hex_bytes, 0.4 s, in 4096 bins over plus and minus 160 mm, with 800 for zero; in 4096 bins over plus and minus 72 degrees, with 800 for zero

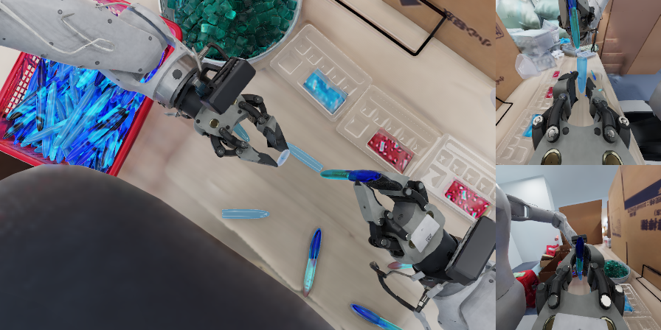R 134 654 98, -67 -46 58, 59 15 79, 14. L 37 762 149, 80 4 -60, -60 0 -80, 13. Camera 972, 0 98 17, 100 0 0

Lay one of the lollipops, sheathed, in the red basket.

80B7C899182389F856FFF8497F688680180B803FFF
